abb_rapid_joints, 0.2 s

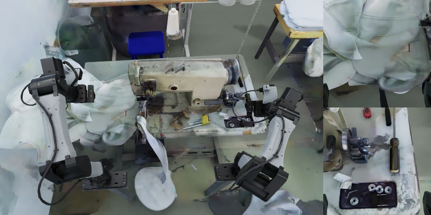R joints -36 56 50 -47 -24 -28, 250 -408 192, 69 0 -73, 0 -100 0, 97. L joints 13 77 98 -84 7 12, 274 351 307, 46 -2 -89, -2 -100 1, 98. Camera -191 34 963, 51 -1 -86, -6 -100 -2
T_ROB_R: MoveAbsJ [-36.4,55.6,49.5,-46.6,-24.3,-27.8], vmax, fine, tool0;
T_ROB_R: g_MoveTo 97.2;
T_ROB_L: MoveAbsJ [12.6,77.1,97.9,-84.1,6.6,11.6], vmax, fine, tool0;
T_ROB_L: g_MoveTo 98.2;

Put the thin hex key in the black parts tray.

T_ROB_R: MoveAbsJ [-36.4,55.8,49.5,-46.4,-24.2,-27.8], vmax, fine, tool0;
T_ROB_R: g_MoveTo 98.0;
